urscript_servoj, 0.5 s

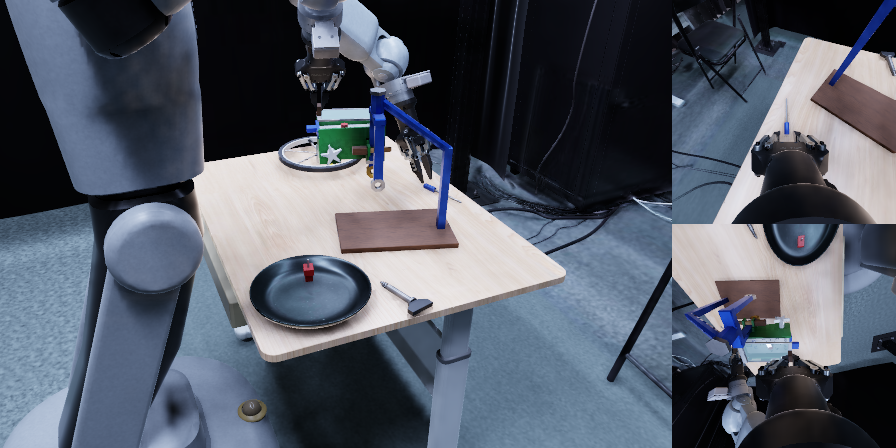R joints 61 76 -92 113 -58 29 -12, 367 150 258, 13 47 -87, -96 30 1, 10. L joints 151 71 -56 -39 -93 -2 46, 657 203 31, 17 -43 -89, -93 -37 0, 30. Camera -24 -905 628, 33 81 -49, 93 -38 -1
servoj([1.0652, 1.3198, -1.6114, 1.9699, -1.0186, 0.4997, -0.2126]) # right
rq_move(230) # right
servoj([2.6430, 1.2340, -0.9724, -0.6875, -1.6185, -0.0288, 0.8034]) # left
rq_move(178) # left

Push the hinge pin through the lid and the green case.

rq_move(255) # right
servoj([2.6903, 1.2583, -0.9831, -0.6286, -1.6286, -0.0332, 0.8141]) # left
rq_move(179) # left
